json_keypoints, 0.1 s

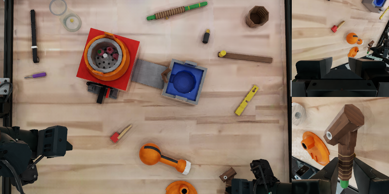R -242 -235 49, -14 64 -75, -22 -76 -61, 18. L -96 206 201, -21 -59 -78, 17 -81 57, 35. Camera -4 4 865, 4 1 -100, -1 -100 -1
{"right": {"points": [-225.0, -311.9, 139.6, -237.9, -220.3, 60.9, -246.1, -248.9, 38.0]}, "left": {"points": [-71.2, 276.4, 294.4, -91.2, 183.5, 216.2, -100.4, 227.5, 185.3]}}

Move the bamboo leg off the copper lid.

{"right": {"points": [-224.9, -312.2, 136.5, -239.6, -227.4, 52.2, -244.2, -242.6, 40.1]}, "left": {"points": [-68.7, 287.1, 297.2, -87.6, 193.9, 219.1, -99.5, 238.4, 188.4]}}
